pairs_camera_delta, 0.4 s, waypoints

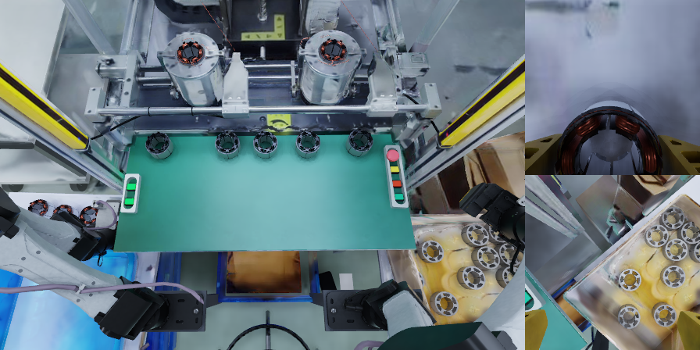R 442 78 591, 29 -2 96, 77 60 -22, 85. L -407 161 909, 3 -5 100, 100 1 -3, 60. Camera 944, -1 -34 -94

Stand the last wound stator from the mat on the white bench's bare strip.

R: position x=+0 y=+0 z=+0 grip=+1 | L: position x=-5 y=-12 z=+9 rotation rx=+2.4 ry=-0.3 rz=+0.5 grip=-40
